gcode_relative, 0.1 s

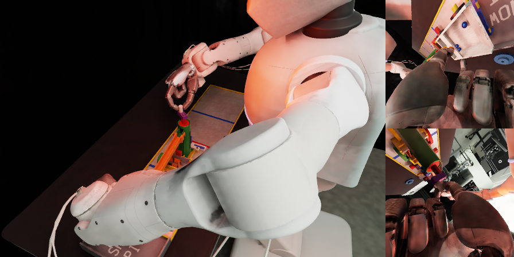R 385 54 217, -34 68 -65, -89 -45 0, 12, tips -48 -82 193, -46 -102 194, -28 -77 96, -8 -81 90, 9 -89 81. L 396 383 151, -19 -38 -90, 98 -8 -18, 28, tips -52 75 195, -52 112 195, -29 79 95, -10 81 91, 9 87 82. Camera 94 682 765, 27 -68 -68, -93 -36 0

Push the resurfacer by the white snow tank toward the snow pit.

T1 G91 G1 X-1.2 Y-0.8 Z0.0 A0.0 B0.0 C0.0 S0.0
T2 G91 G1 X0.0 Y0.0 Z0.0 A0.0 B0.0 C0.0 S28.4
